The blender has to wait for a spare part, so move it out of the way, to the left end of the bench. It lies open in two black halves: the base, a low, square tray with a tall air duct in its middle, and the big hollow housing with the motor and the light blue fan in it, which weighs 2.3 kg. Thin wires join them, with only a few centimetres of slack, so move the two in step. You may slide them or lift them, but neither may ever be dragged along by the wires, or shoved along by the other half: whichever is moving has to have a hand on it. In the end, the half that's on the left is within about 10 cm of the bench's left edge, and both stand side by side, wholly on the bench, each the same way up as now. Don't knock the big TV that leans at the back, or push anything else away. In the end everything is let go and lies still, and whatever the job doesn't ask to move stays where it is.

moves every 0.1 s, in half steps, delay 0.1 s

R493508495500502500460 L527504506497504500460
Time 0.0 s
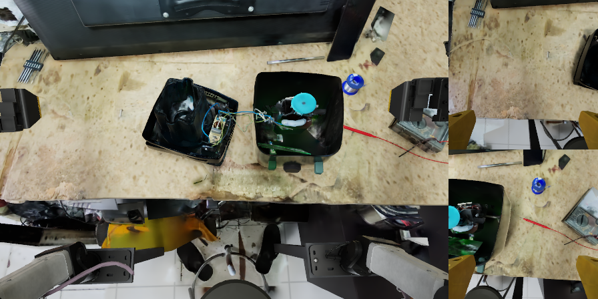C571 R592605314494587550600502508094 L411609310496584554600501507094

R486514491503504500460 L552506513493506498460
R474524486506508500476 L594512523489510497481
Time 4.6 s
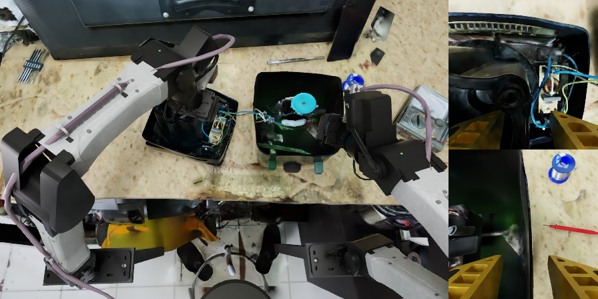C571 R574650322506579561599502488041 L493659331518596521595489470041

R506502500 L500512500
R504502502 L500510500
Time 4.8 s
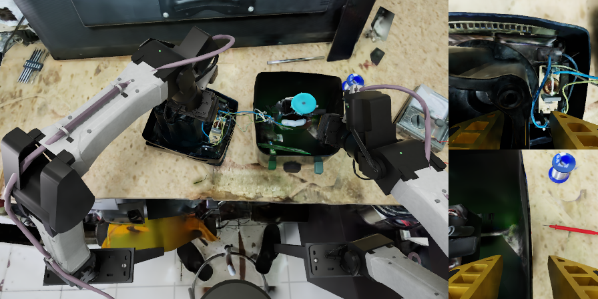C571 R574650322506579561599502488041 L493659331518596521595489470041

R504502502 L500510500
R504502502 L500504500
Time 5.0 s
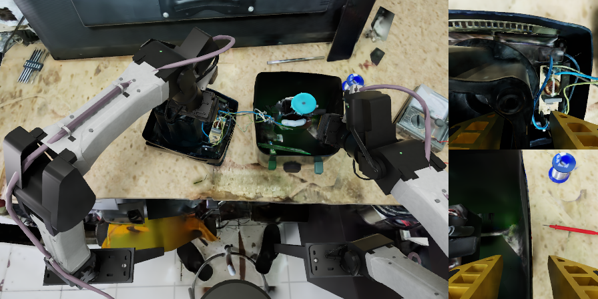C571 R574650322506579561599502488041 L493660331518596520595489471041

hold
hold
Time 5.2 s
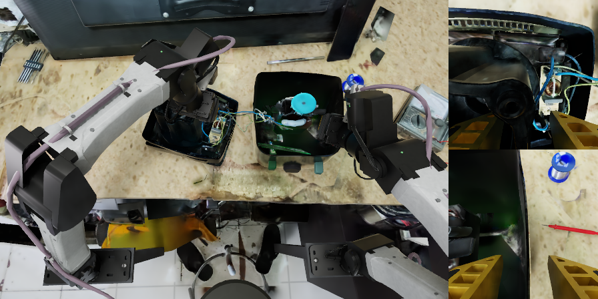C571 R575651322505579561599502488041 L493660331518596520595488471041

hold
hold
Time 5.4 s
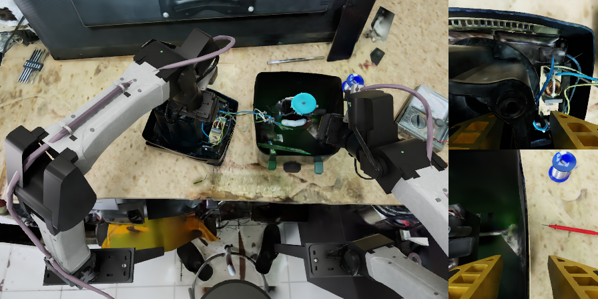C571 R574651322505579561599503488041 L493660331518596520595488472041

hold
R500498500500500500495 L501500501500500500495
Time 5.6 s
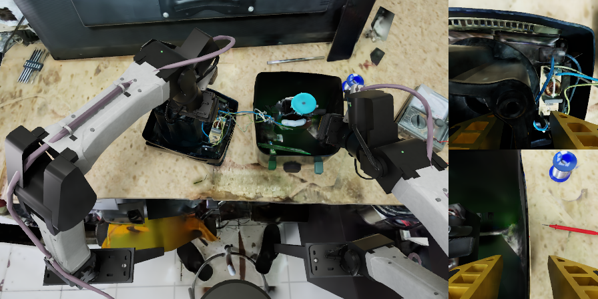C571 R574651322505579561599503489040 L493660331518596520595488472040

R500498500500500500495 L501500501500500500495
R500498500500500500490 L501500501501500501490
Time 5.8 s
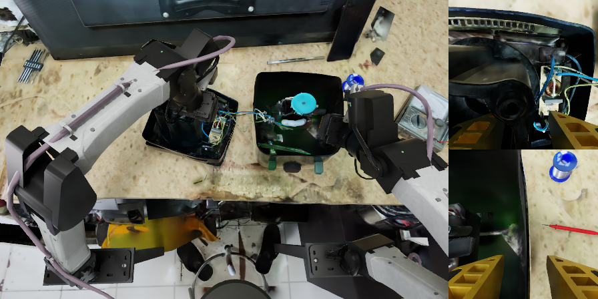C571 R574651322505579561599503489034 L493661331517596520595489472034

R500498500500500500490 L501496501503500500490
R500498500500500500490 L500496500503500500490
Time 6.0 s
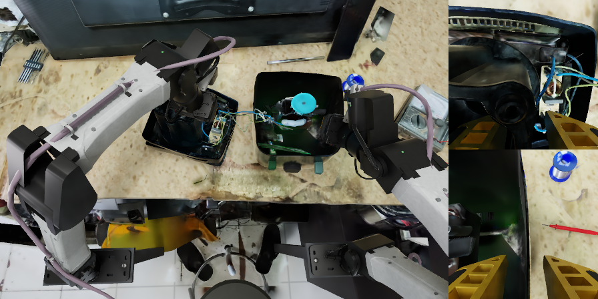C571 R574651322505579561599503489028 L493661331517596520595489471028

R500498500500500500490 L499496501503500500490
R500498500500500500490 L499496501501500499490
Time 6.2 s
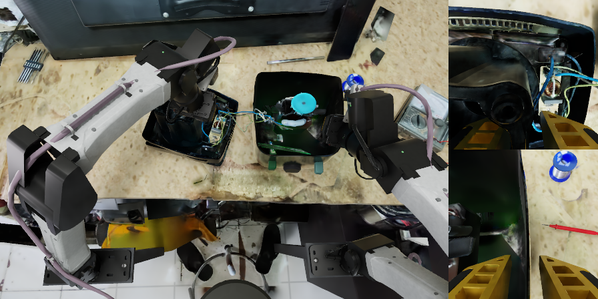C571 R574651322505579561599503489018 L493661331518596520595488471018

R500498500500500500490 L497496500500500500490
R500498500500500500492 L497496500500500500492
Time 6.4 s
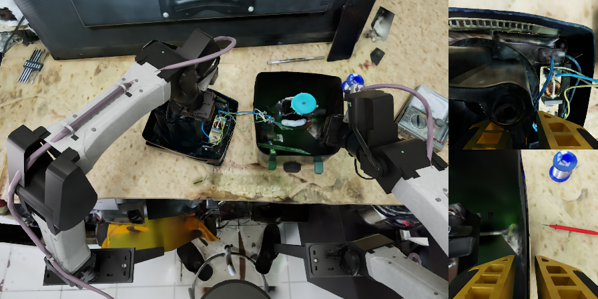C571 R574651322505579561599503489011 L493661331518596520595489471012

R500498500500500500494 L500496500500500500494
R500498500501500499495 L497496500500500500495
